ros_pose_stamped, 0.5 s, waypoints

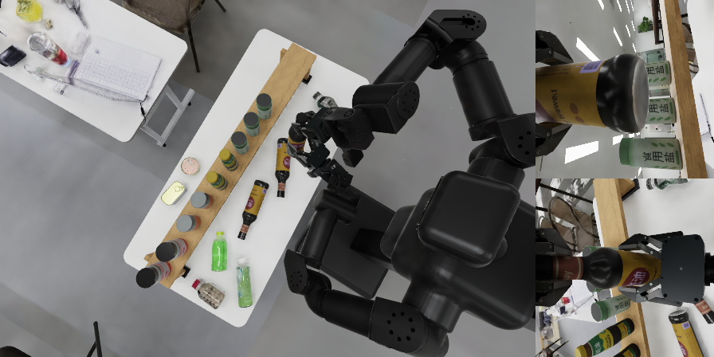R 452 -109 382, 63 -5 -78, 18 98 8, 30. L 450 -99 269, 96 -21 16, 20 98 9, 65. Camera 397 176 1124, 7 -12 -99, -86 -51 0
right_pose: {position: {x: 0.4515, y: -0.1087, z: 0.3821}, orientation: {x: 0.100, y: 0.937, z: 0.009, w: 0.335}}
right_gripper: {position: 0.0302}
left_pose: {position: {x: 0.4498, y: -0.0991, z: 0.2689}, orientation: {x: 0.100, y: 0.640, z: -0.045, w: 0.761}}
left_gripper: {position: 0.0651}

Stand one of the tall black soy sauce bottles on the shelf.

right_pose: {position: {x: 0.4531, y: -0.1100, z: 0.3832}, orientation: {x: 0.102, y: 0.936, z: 0.009, w: 0.336}}
right_gripper: {position: 0.0079}
left_pose: {position: {x: 0.4393, y: -0.0958, z: 0.2650}, orientation: {x: 0.102, y: 0.643, z: -0.043, w: 0.758}}
left_gripper: {position: 0.0846}
